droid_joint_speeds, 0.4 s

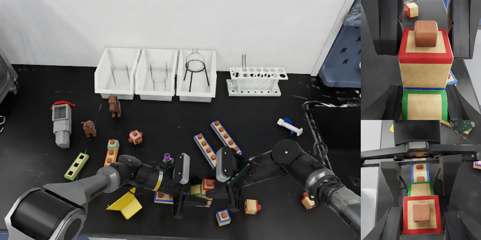R joints 18 103 -69 53 59 -96, 311 -42 141, 2 70 -71, 100 -3 1, 31. L joints -22 116 -63 96 -59 -52, 312 -21 90, -2 -90 -44, -100 2 1, 31. Camera -1 24 766, 65 3 -76, 5 -100 0

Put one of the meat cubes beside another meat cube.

[0.01, -0.04, -0.12, -0.10, 0.06, 0.16, 1.00, 0.00, 0.01, -0.01, -0.01, -0.01, 0.01, 1.00]
